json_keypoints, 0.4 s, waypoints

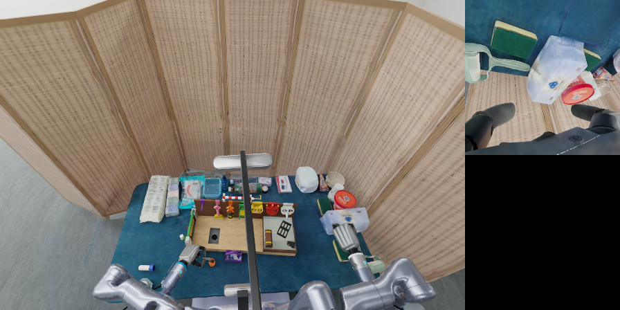R 310 -492 252, 41 -40 -82, 87 45 21, 63, tips -15 88 131, -23 144 135, -28 81 85, -45 82 78, -63 85 72. L 293 168 76, -8 -70 -71, 99 -12 0, 10, tips -6 95 113, 14 112 143, 16 84 79, 34 90 74, 51 88 66. Camera -105 22 1252, 69 -2 -73, -5 -100 -2
{"right": {"points": [261.5, -443.6, 350.3, 274.0, -510.9, 243.3, 346.2, -473.4, 260.5], "thumb": [-15.3, 87.6, 131.4], "index": [-22.9, 143.6, 134.8], "middle": [-28.2, 81.5, 85.3], "ring": [-45.0, 82.3, 77.6], "little": [-63.1, 85.1, 72.5]}, "left": {"points": [303.1, 252.0, 161.6, 308.0, 166.4, 76.3, 278.1, 170.0, 76.3], "thumb": [-6.3, 95.1, 112.9], "index": [14.3, 111.7, 143.0], "middle": [16.2, 84.1, 79.2], "ring": [34.1, 89.5, 73.6], "little": [51.4, 87.7, 66.4]}}

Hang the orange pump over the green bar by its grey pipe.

{"right": {"points": [261.5, -443.7, 350.3, 271.8, -512.2, 242.8, 348.3, -472.5, 260.9], "middle": [-28.1, 81.5, 85.3]}, "left": {"points": [333.4, 262.6, 208.2, 331.5, 180.9, 119.7, 311.7, 183.3, 120.1], "index": [14.3, 111.6, 142.9]}}
